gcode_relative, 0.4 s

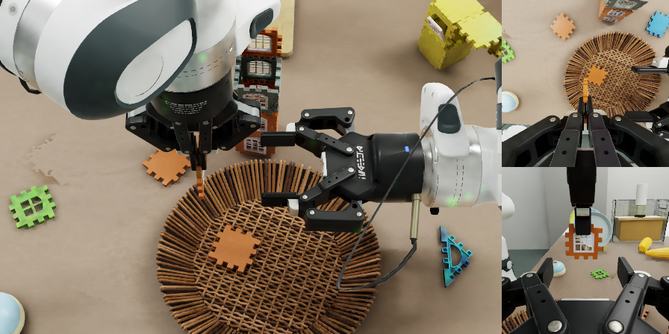R 393 2 181, -4 100 -1, 100 4 -1, 72. L 386 71 213, 0 0 -100, 5 -100 0, 6. Camera -7 2 867, 50 2 -86, 4 -100 0

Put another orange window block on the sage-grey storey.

T1 G91 G1 X0.0 Y0.3 Z-0.1 A0.0 B0.0 C0.0 S72.0
T2 G91 G1 X-0.5 Y0.5 Z-1.1 A-0.1 B0.0 C0.3 S0.2
